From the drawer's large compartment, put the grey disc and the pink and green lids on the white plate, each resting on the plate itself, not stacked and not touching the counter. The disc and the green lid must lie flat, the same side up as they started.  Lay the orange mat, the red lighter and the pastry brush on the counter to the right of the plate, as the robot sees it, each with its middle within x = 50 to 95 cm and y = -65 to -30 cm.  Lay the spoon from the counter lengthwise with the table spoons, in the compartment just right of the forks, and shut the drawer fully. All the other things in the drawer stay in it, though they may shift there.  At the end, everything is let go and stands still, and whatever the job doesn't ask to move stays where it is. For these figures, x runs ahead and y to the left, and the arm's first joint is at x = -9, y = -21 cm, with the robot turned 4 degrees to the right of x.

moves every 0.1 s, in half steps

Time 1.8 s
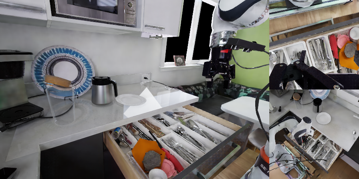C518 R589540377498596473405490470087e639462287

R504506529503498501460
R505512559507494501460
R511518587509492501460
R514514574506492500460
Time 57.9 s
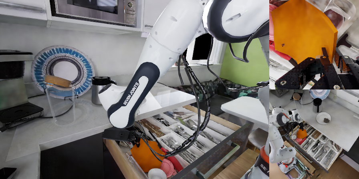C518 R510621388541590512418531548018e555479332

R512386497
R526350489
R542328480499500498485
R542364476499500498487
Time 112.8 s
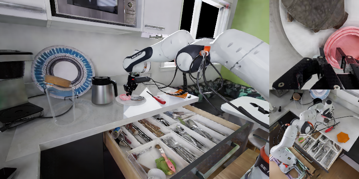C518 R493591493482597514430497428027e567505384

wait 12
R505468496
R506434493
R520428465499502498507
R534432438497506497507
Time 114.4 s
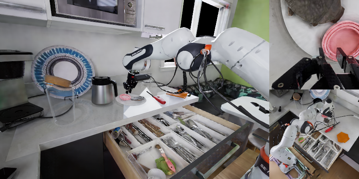C518 R492586493481597515430497428032e567502382

R545448416494508496500
R559470397493510494500
R564486388495510493500
R569496382495510493500
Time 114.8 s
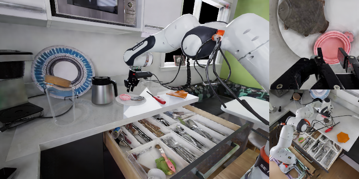C518 R495581485482598513428496431034e568491376

R561498403498506494500
R563498402498506494500
R566496398500506494500
R569494391500506494500
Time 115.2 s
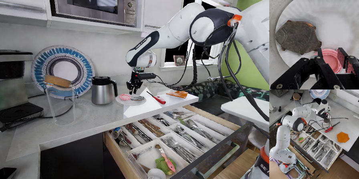C518 R501582473485598511424496435034e570480368

R557492409500504494500
R555492403498504496500
R558492400500506496500
R563494393500506496500
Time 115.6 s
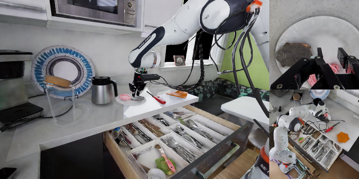C518 R507582462487599510422496438034e574472362

R553492410
R552490407500504496500
R555490403500504496500
R559492393500504496500
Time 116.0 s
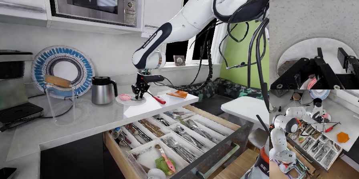C518 R512582452489599509419496441034e578466356

R548492413
R548490408499502498500
R551490405499504498500
R556490396501506497500
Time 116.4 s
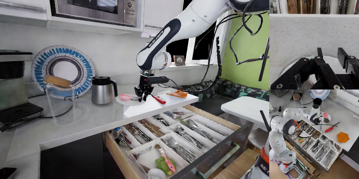C518 R518582441491599507417497444034e584461351

R546490413
R545494407502502499500
R548498404500502500500
R553502395500504500500
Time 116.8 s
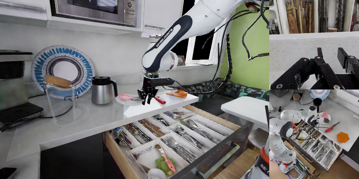C518 R523583431493600506415497448034e590457347

R542498415
R541502413502502499500
R543508410502502499500
R548516402502502499500
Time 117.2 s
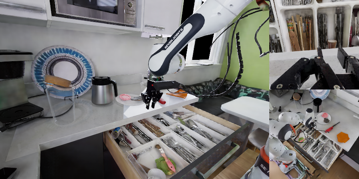C518 R528585421495600505413498451034e596454344

R537512417
R536516415501500502500
R535522414501502502500
R538530406501504502500
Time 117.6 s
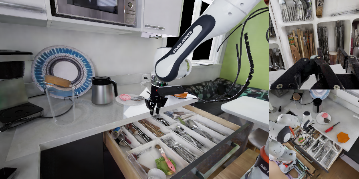C518 R533589411497600504411499454034e600452342

R530522422
R527526421501500502500
R527532421501500502500
R531542415501502502500
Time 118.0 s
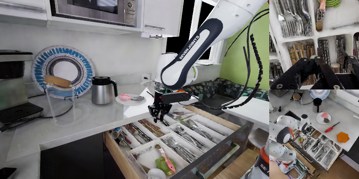C518 R538595402498600503409499458034e602452340

R524532429
R526536428501500502500
R525540426501500502500
R529548420500502500500
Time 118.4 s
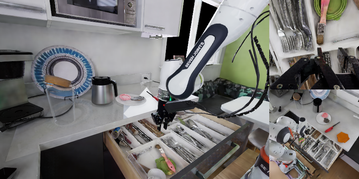C518 R542602394499600502408500461034e601452340

R522538434
R519550438500502500500
R513556444500502500500
R514560446498502501500
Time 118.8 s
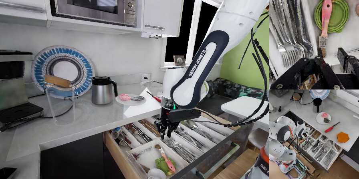C518 R545609387500600501407500464034e597453340

R509550455
R506548467501498502500
R502542480
R503538486501494502500
